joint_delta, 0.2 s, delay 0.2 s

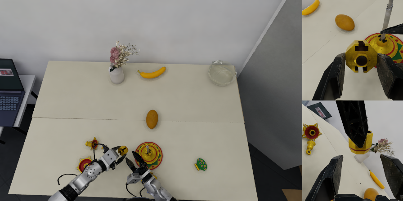R joints -18 -12 46 -9 -34 4 -9, 285 76 126, 74 66 15, 35 -56 75, 50. L joints -33 90 -37 -29 -69 13 -7, 301 116 144, 65 -61 -46, -73 -66 -16, 38. Camera 72 -42 1107, 46 3 -89, 3 -100 -2

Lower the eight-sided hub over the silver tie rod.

R501508511493494503497501 L500500500500500500500462
